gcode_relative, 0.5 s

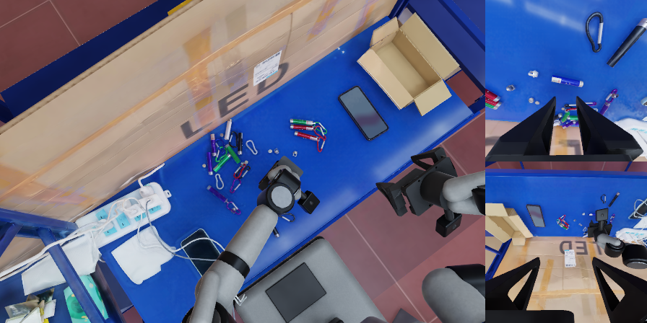R 269 -246 326, 54 1 -84, -2 100 0, 89. L 426 -80 53, 16 7 -98, -27 96 2, 33. Camera 316 97 1102, 19 -13 -97, -58 -82 0

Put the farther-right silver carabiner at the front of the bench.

T2 G91 G1 X64.7 Y-7.7 Z-10.7 A1.5 B-5.9 C-9.4 S39.4
